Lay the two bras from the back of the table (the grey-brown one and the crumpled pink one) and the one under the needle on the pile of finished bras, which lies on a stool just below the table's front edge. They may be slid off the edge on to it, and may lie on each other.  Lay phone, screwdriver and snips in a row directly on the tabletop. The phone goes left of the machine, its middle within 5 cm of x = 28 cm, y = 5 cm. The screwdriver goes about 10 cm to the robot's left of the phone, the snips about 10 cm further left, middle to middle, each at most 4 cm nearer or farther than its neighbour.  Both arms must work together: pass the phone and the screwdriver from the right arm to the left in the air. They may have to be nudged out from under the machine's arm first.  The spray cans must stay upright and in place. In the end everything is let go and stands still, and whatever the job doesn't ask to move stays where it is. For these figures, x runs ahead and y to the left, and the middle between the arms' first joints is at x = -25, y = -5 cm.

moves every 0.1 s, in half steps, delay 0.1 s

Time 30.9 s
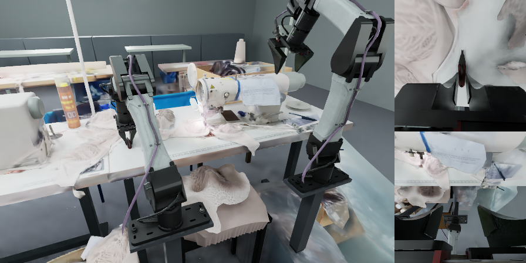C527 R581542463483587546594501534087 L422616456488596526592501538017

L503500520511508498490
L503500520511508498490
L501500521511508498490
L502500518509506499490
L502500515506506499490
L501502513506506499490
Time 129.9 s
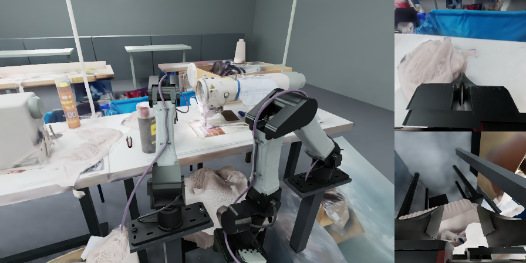C527 R519665365470595490409468475084 L447611515459521589591498542000

L487502468488490496500
L491502459485490495500
L494504449484488493500
L498504440481488493500
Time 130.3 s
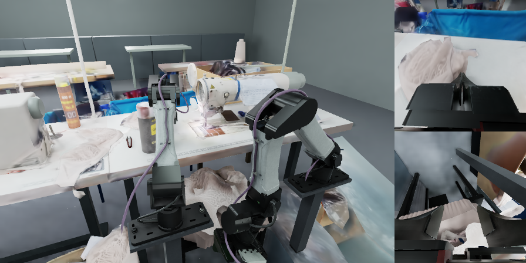C527 R519665365470595490409468475084 L446611513458522588590499543000

L502506435480488491500
L503506444481490493500
L505506447481492493500
L508506453481492493500
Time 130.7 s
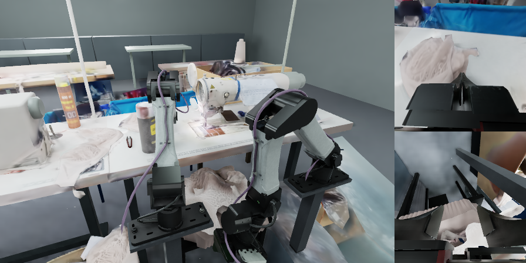C527 R519665365470595490409468475084 L446611507456526586589499545000

L508506453481492493500
L509506454483494492500
L511506458483494492500
L511506458484494493500
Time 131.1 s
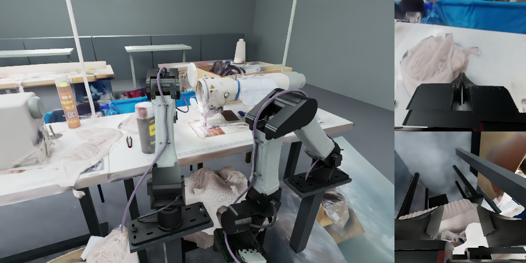C527 R519665365470595490409468475084 L446611503455529585588499547000

L511506458484494493500
L512506459484496493500
L511506465484496493500
L512504471485496495500
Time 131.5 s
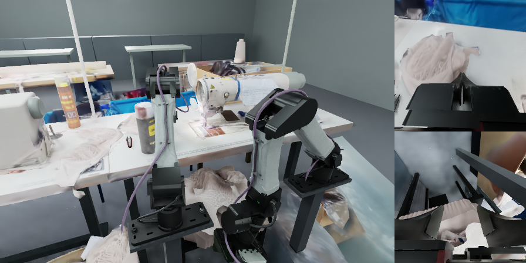C527 R519665365470595490409468475084 L446611501455531584588498548000

L511506472485496495500
L512504474485496495500
L509504473485496495500
L509504473486496497500
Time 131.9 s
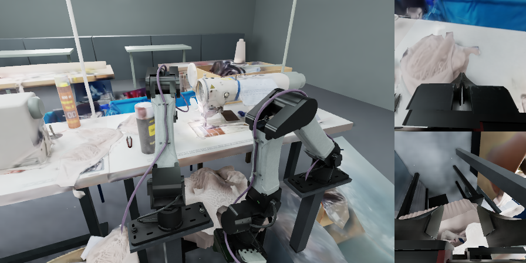C527 R519665365470595490409468475084 L446611501455531584588498548000

L510504475486496497500
L510504475488496496500
L507496489492494498500
L502488503497490499500
L506472506494480499500
L508456509491470496500
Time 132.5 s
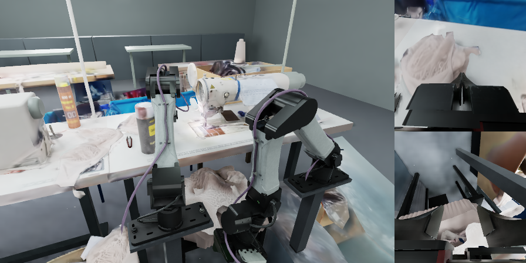C527 R519665365470595490409468475084 L446611501454532582587499549000

L508430505481472488500
L506404501477478482500
L493380497475488475500
L481358496476494473500
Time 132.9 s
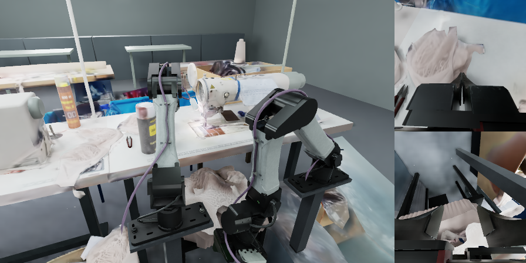C527 R519665365470595490409468475084 L446609501448548570582504558000

L458368493481504474500
L438392487485508476500
L439430482486512478500
L444458486489518483500
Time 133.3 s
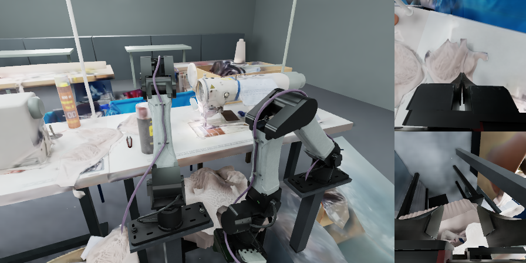C527 R519665365470595490409468475084 L438596500452561563581503559000

L450466499495524489500
L460454508505526492500
L459442521515524498500
L461432529520522502500
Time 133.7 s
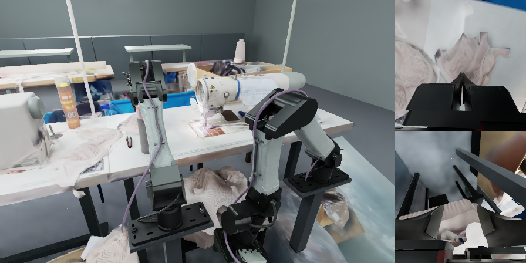C527 R519665365470595490409468475084 L424601494461574555584503554000

L466426536524520504500
L471424540525518506500
L477424538525516506500
L482420539526514507500
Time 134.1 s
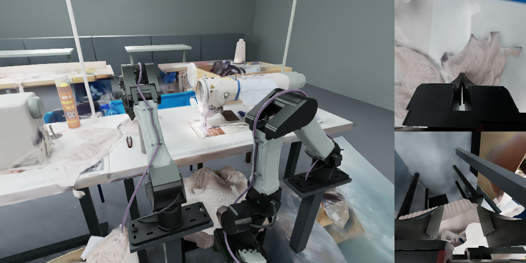C527 R519665365470595490409468475084 L417604492466576556587502549000

L485418540526512507500
L486416542526512507500
L486416542527510509500
L484416538526510507500
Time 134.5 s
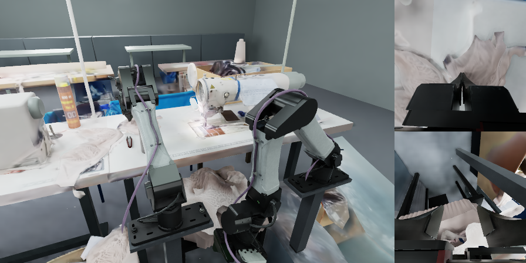C527 R519665365470595490409468475084 L414605492469576557589501546000

L483418537526508507500
L487418539526508507500
L492416540526506507500
L498414542527506509500
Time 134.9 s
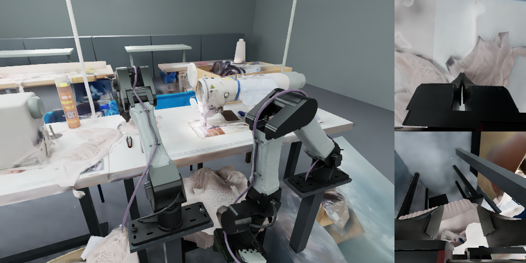C527 R519665365470595490409468475084 L412605492470576558589501545000

L500412542527506509500
L502412541527506509500
L501412539527506509500
L498414539525504510500
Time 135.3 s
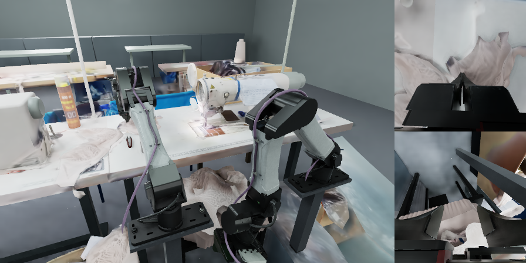C527 R519665365470595490409468475084 L412605492471576559590500544000

L495416534524504508500
L495424527520502509500
L499440517515502505500
L501456509509500504500
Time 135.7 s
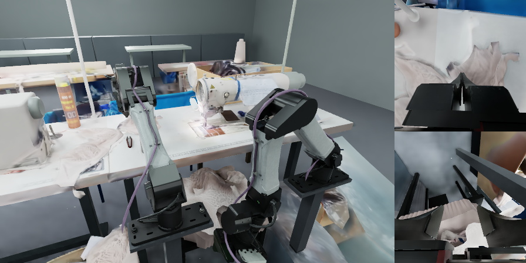C527 R519665365470595490409468475084 L411600496470571564590499543000

L500472504
L503492501
L503506498
L503510498
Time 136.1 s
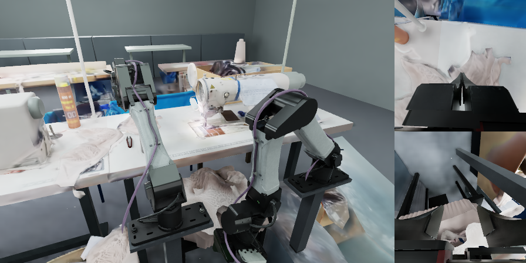C527 R519665365470595490409468475084 L410594497469567567590499543000

L503510498
L503510498
L503510498
L503510498
L502508496
L502508496
L502508496
L501508497
L501508497
L501508497
L501508497
L503514501
L505522504
L508536514497498499500
L510550520
L506550517
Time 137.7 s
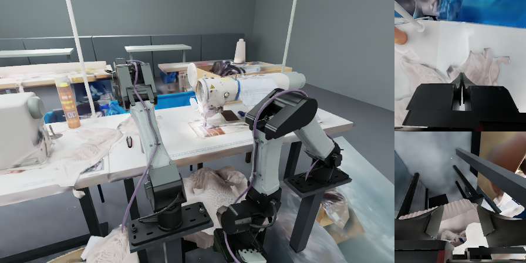C527 R519665365470595490409468475084 L412594498469567568591499542000

L501562516497494499500
L491568513497492499500
L488562510500492500500
L488564507500492500500
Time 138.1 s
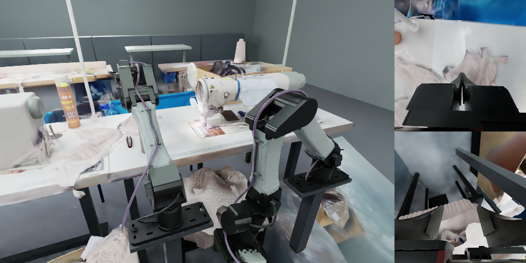C527 R519665365470595490409468475084 L414596499470567568591499541000

L490566506497494499500
L492570503497494499500
L492568503497494499500
L493572500496494498500
